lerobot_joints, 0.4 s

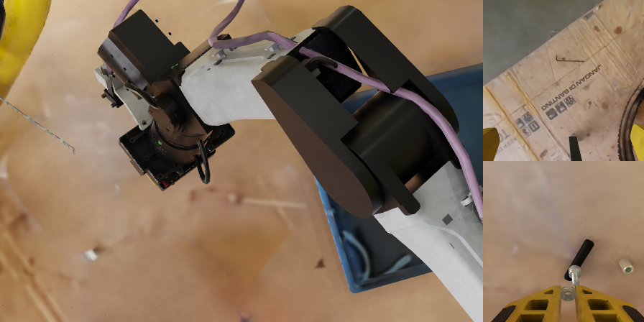R joints 41 174 104 -22 0 4, 313 -185 51, -2 -2 -100, 61 -80 0, 10. L joints 13 78 99 -84 6 10, 275 503 658, 45 -1 -89, 1 -100 2, 94. Camera -9 2 1289, 25 -21 -95, -2 -98 21
{"right_j1.pos": 41.4, "right_j2.pos": 173.9, "right_j3.pos": 104.4, "right_j4.pos": -22.1, "right_j5.pos": 0.0, "right_j6.pos": 4.0, "right_grip.pos": 10, "left_j1.pos": 12.5, "left_j2.pos": 77.7, "left_j3.pos": 98.7, "left_j4.pos": -84.4, "left_j5.pos": 6.2, "left_j6.pos": 10.3, "left_grip.pos": 100}

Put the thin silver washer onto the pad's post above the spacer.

{"right_j1.pos": 41.1, "right_j2.pos": 174.4, "right_j3.pos": 104.1, "right_j4.pos": -20.5, "right_j5.pos": 0.3, "right_j6.pos": 2.9, "right_grip.pos": 0, "left_j1.pos": 12.5, "left_j2.pos": 77.7, "left_j3.pos": 98.7, "left_j4.pos": -84.4, "left_j5.pos": 6.2, "left_j6.pos": 10.3, "left_grip.pos": 100}
